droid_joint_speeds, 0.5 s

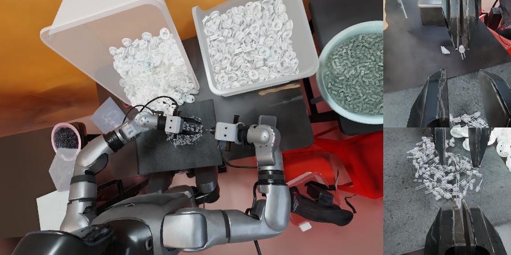R joints 8 -62 -4 4 35 -9 73, 197 -212 89, 26 80 -53, 95 -32 -1, 4. L joints -77 18 -86 25 -57 -1 -38, 216 -165 94, -30 -87 -39, -95 32 1, 24. Camera 181 -269 696, 7 20 -98, -20 -96 -21

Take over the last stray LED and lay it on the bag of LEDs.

[0.00, 0.00, 0.00, 0.00, 0.00, 0.00, 0.00, 1.00, 0.00, 0.00, 0.00, -0.01, 0.00, 0.00, 0.00, 0.70]
